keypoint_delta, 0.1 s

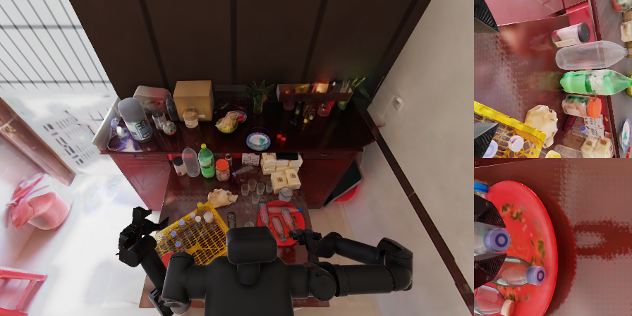R 339 1266 452, -13 84 52, -97 1 -25, 33. L -412 1115 498, 31 59 75, 92 1 -39, 103. Camera 1368, 0 78 62, 100 0 0

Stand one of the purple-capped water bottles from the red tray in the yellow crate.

R499491503479502494510499502
